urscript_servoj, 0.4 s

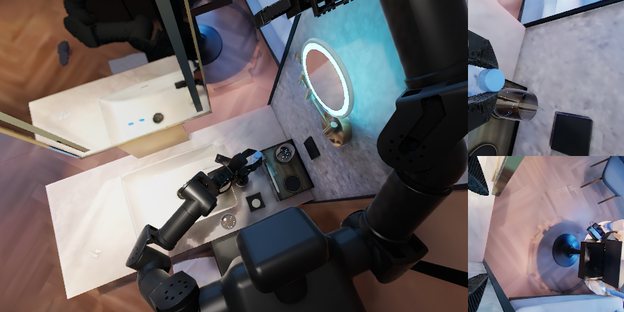R joints -152 -12 152 -39 -154 79 3, 595 -215 716, 53 11 -84, 17 -99 -3, 95. L joints -27 34 -58 -119 32 41 -10, 362 -131 231, 27 -82 -51, -95 -31 1, 30. Camera 179 51 1207, 22 -8 -97, -36 -93 0
servoj([-2.6559, -0.2125, 2.6462, -0.6864, -2.6803, 1.3833, 0.0488]) # right
rq_move(0) # right
servoj([-0.4735, 0.5849, -1.0061, -2.0739, 0.5591, 0.7097, -0.1756]) # left
rq_move(175) # left

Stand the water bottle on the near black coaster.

servoj([-0.4996, 0.5884, -0.9562, -2.1608, 0.6158, 0.7939, -0.1543]) # left
rq_move(215) # left
